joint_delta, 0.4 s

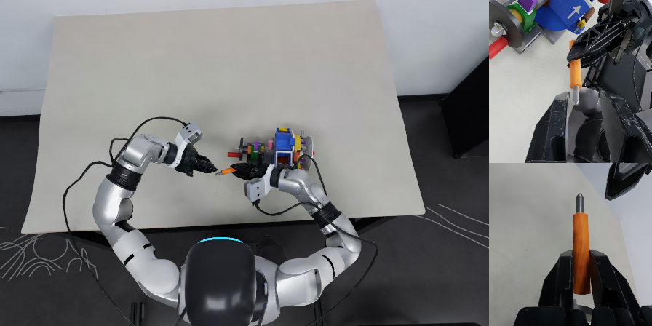R joints -29 -47 30 -10 3 -15 41, 294 -9 155, 31 90 -32, 64 5 77, 11. L joints -82 56 -53 17 -76 78 -53, 288 48 197, -7 -78 -63, -71 -40 57, 23. Camera -10 -36 1051, 34 0 -94, -1 -100 -1

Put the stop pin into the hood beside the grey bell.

R550383417530600424550489 L437553436524588488337501
